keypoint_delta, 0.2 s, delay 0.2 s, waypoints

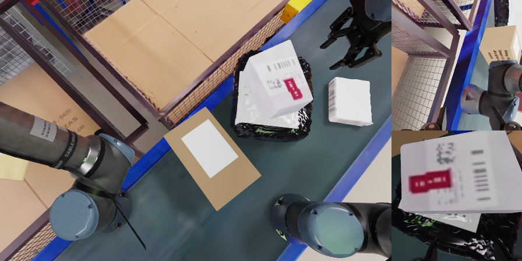R 353 493 349, -34 94 -7, -20 0 98, 67. L -675 472 239, 77 59 -23, 57 -81 -15, 53. Camera 1147, -2 96 28, 100 2 0

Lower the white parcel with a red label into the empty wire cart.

R499499501500501504502501495 L577505577474532476468513486
